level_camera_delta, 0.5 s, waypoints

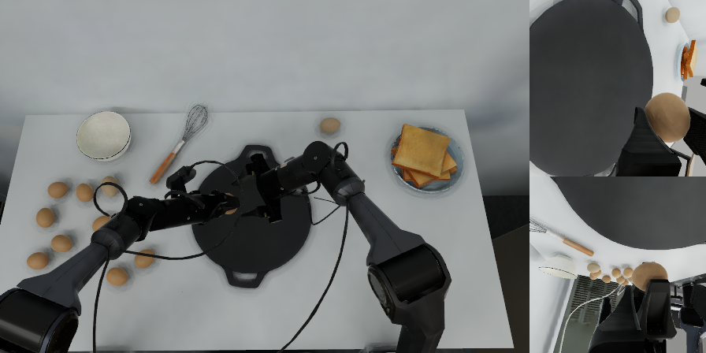R -58 842 278, -72 68 -10, 28 15 -95, 64. L -94 871 272, 69 66 31, 67 -74 9, 41. Camera 985, -1 93 36, 100 1 0

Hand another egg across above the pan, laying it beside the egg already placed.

R482512499499499500499 L504496501501501499495
